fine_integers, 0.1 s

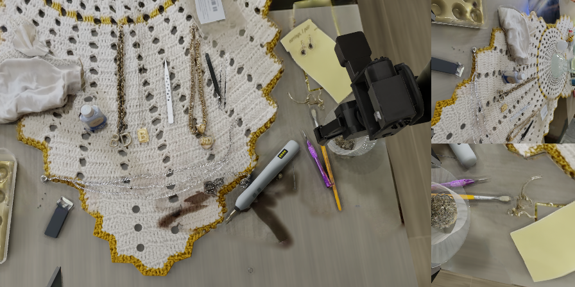R 423 -247 77, 0 0 -100, 15 -99 0, 99. L 254 322 129, 77 -23 -59, -27 -96 2, 107. Camera 207 23 909, 26 -3 -97, -10 -99 0
42321,-24720,7721,-31321,-2384,-31,9922,25364,32179,12901,26557,-3531,13437,10660

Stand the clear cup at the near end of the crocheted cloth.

41967,-23714,7796,-31327,-2469,-29,9198,25364,32179,12901,26557,-3531,13437,10660
